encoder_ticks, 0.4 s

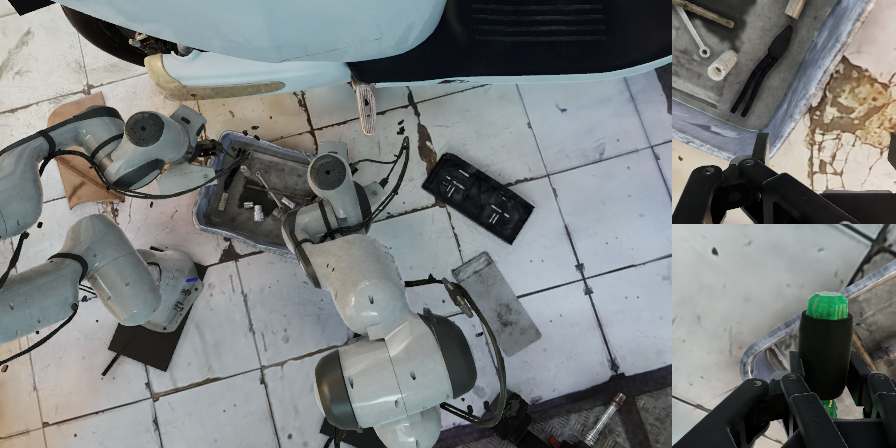R joints 21 -5 16 -154 -3 156 -23, 360 -45 116, 13 4 -99, -87 48 -9, 36. L joints -34 -41 45 -173 48 138 -65, 314 312 135, 12 5 -99, -51 86 -1, 89. Camera 118 -171 1338, 13 8 -99, 35 -94 -3
2286,1994,2227,297,2011,3826,1786,36,1666,1582,2555,84,2595,3622,1312,89

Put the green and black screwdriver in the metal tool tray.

2311,2066,2260,377,1928,3808,1742,0,1666,1582,2555,84,2595,3622,1312,89
